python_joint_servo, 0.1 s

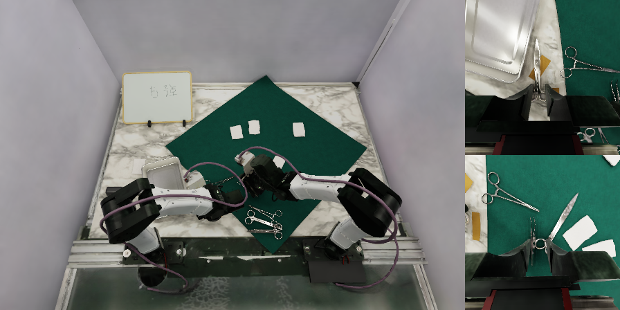R joints 49 91 39 5 0 0, 239 -30 25, 45 51 -73, 75 -66 0, 37. L joints -66 90 44 -51 -40 -102, 161 146 19, 53 36 -77, 56 -83 0, 30. Camera -154 41 950, 49 -1 -87, -2 -100 0
right.servo_j([0.853, 1.589, 0.685, 0.087, -0.004, -0.002])
right.gripper.move(0.037)
left.servo_j([-1.159, 1.577, 0.770, -0.897, -0.690, -1.788])
left.gripper.move(0.030)

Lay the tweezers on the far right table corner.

right.servo_j([0.872, 1.579, 0.690, 0.177, -0.038, -0.031])
left.servo_j([-1.162, 1.599, 0.739, -0.868, -0.743, -1.802])
left.gripper.move(0.031)
